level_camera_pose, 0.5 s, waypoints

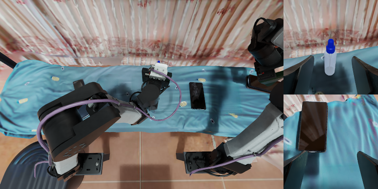R 561 425 293, 83 49 -26, -29 -2 -96, 86. L 75 440 333, 22 -8 97, 97 -1 -22, 65. Camera 563, 0 91 42, 100 0 0
R640606323583549474471498404086 L519610333522492597597499478065

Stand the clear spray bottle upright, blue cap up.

R640606323583549474471499404087 L517609332520494598598501480067
